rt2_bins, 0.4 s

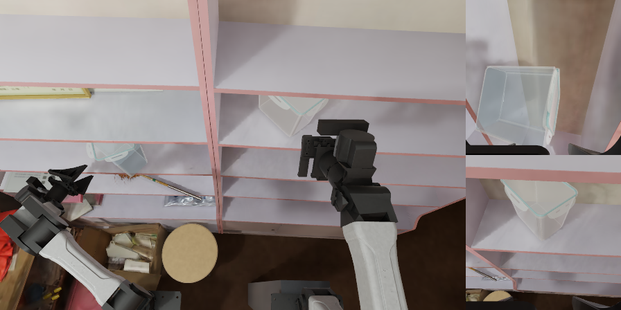R 338 -221 837, 77 2 -64, 3 -100 0, 74. L 430 541 482, 93 -26 -25, 24 -4 97, 66. Camera 52 -3 1465, 43 -1 -90, 2 -100 2

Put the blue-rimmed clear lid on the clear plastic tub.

0 128 128 128 128 128 128 0 128 128 128 129 127 128 29
